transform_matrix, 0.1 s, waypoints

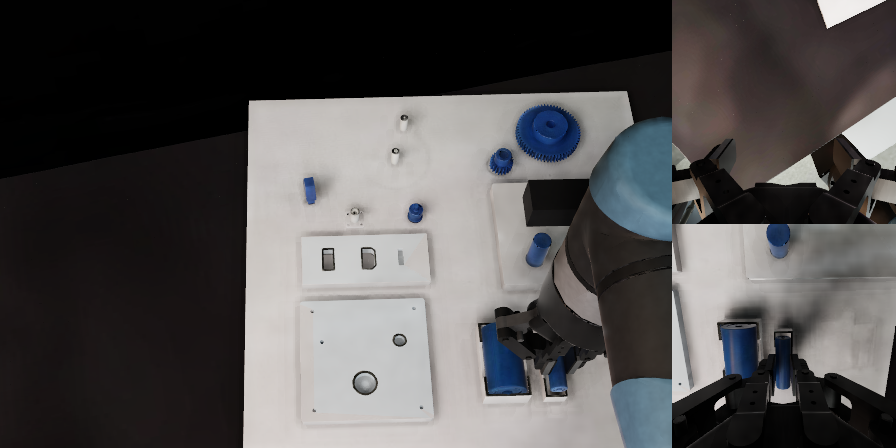R 385 -227 50, 0 0 -100, -29 -96 0, 13. L 323 246 308, -1 -2 -100, -66 -75 2, 85. Camera 186 35 789, 45 -15 -88, -32 -95 0
right matrix: 0.956 -0.294 0.002 0.385 -0.294 -0.956 0.001 -0.227 0.002 -0.001 -1.000 0.050; gripper: 0.013
left matrix: 0.750 -0.662 -0.006 0.323 -0.662 -0.749 -0.019 0.246 0.008 0.019 -1.000 0.308; gripper: 0.085

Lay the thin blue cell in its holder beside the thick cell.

right matrix: 0.952 -0.307 -0.003 0.384 -0.306 -0.952 0.002 -0.227 -0.004 -0.001 -1.000 0.046; gripper: 0.000
